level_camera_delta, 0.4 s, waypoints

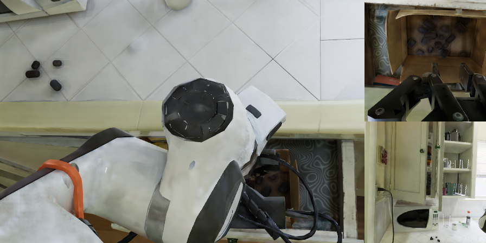R -95 730 150, -1 100 1, -100 -2 4, 33. Camera 711, -25 92 31, 97 26 0

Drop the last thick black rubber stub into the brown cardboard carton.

R424408565516466517499
